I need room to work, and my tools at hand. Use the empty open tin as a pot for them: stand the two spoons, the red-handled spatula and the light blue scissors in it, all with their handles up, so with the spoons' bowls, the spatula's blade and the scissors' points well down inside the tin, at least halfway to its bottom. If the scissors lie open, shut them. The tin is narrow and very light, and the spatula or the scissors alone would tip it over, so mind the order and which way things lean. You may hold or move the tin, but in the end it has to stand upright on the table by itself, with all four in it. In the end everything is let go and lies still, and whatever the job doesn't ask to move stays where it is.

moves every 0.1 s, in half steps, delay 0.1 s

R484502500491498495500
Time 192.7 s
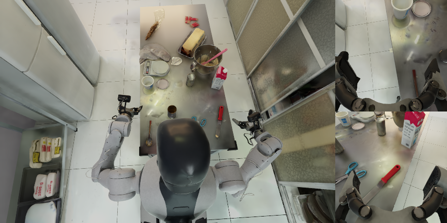C568 R610741345457524587589498545121e596764237 L438739359506557582600502492121e402751256

R468504497483496490500
R445506496474492483500e561460466
R433508495470492481500e581444466
R425512492466490477500
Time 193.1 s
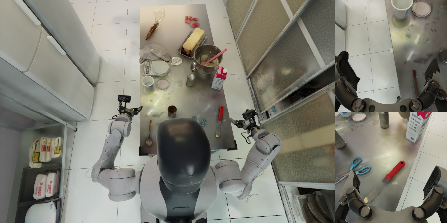C568 R601741345457541580588499547121e604759235 L438739359506557582600502492121e402751256

R423512492466488477500
R451504495482492484500e564444500
R451504495484492485500e568432501
R441516490472494481500
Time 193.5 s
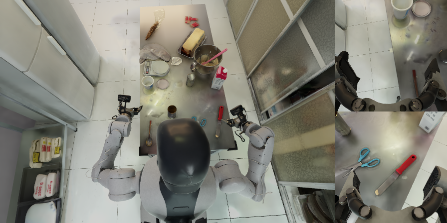C568 R590743344460559570586498551121e618748236 L438739359506557582600502492121e402751256

R447508491478492484500
R445504494480492484500e562416538
R437508492476496482500e572386555
R445512490480492482500
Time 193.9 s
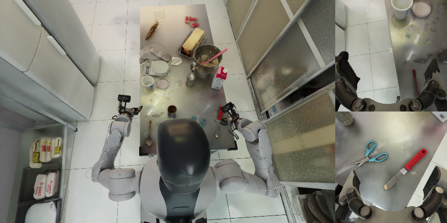C568 R578745342465574557585499553121e630732243 L438739359506557582600502492121e402751256

R445512490480492482500
R437510490476496482500
R443508492480494482500
R447510493482496480486
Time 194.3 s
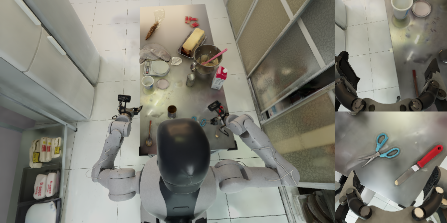C568 R565747340470585544583500556121e636706258 L438739359506557582600502492121e402751256

R441514492478498480486
R443518490478496478492
R441518492480496480485e433388597
R435518491480498482486e426418598
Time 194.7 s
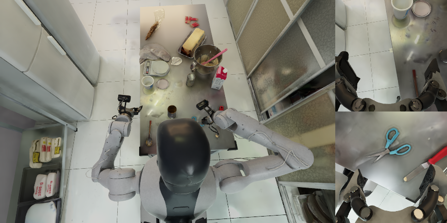C568 R553749338480593530583500556103e630677275 L438739359506557582600502492121e402751256

R431520489480498484491
R453514493487496489500
R453514493489498489486
R441518492485502489486
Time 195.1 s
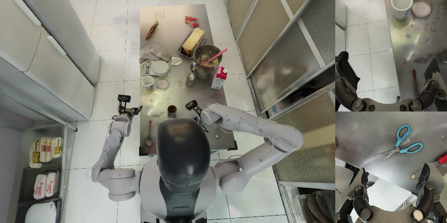C568 R542752336488597519583500555089e616667290 L438739359506557582600502492121e402751256

R427522489483500488491
R451516493489500491500
R451518491489502491485
R441522490487506491486
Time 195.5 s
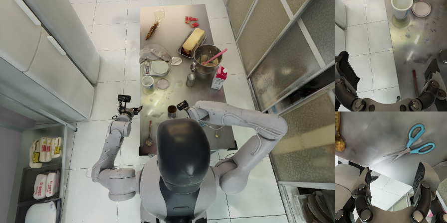C568 R531755334494599510585500553075e602664301 L438739359506557582600502492121e402751256

R429526489485504491491
R453520491489502495500
R453524491491504495484
R443528490491508495485
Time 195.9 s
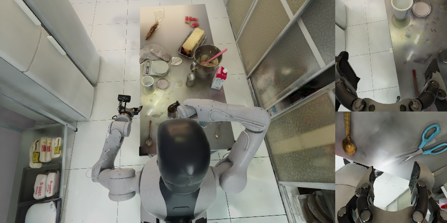C568 R520759333499600502587500550060e589666309 L438739359506557582600502492121e402751256

R433534489489506495491
R453524491494504497500e437502516
R455528491496506496485e439502512
R449536497496510496485
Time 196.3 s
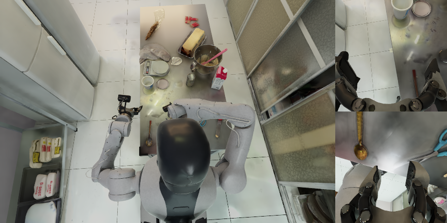C568 R509765331501600497589500545046e577669314 L438739359506557582600502492121e402751256

R441544492494512497491
R459532492496508498500
R459534492500508500500e450510505
R453544495502516500500e444516504
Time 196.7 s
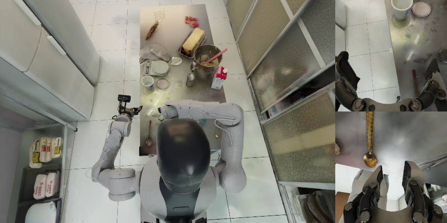C568 R499772330501600494593501537037e567674317 L438739359506557582600502492121e402751256

R455552494502516498500
R467540495500510500500
R473534495502508500500e466510499
R476532496504510502500e465502495
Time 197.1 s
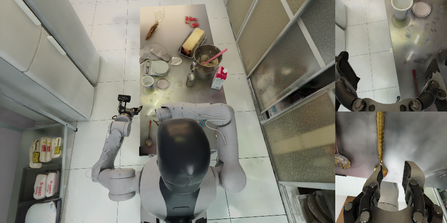C568 R491780329501600495596501528037e559678318 L438739359506557582600502492121e402751256

R484530500506508499500
R488524501504508500500
R490522497502508500500
R490516497e471488491
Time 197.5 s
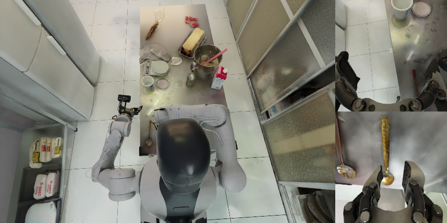C568 R489785330501600499598500522037e554679318 L438739359506557582600502492121e402751256

R490514497500504502500e464476486
R497510508506504497500
R496510504
R494512501502502500500
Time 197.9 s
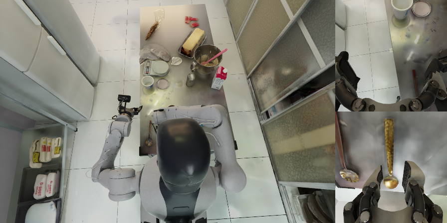C568 R487787330500600499598500520037e550677316 L438739359506557582600502492121e402751256

R496512498e475486488
R500506498e476482486
R505500508
R502500504
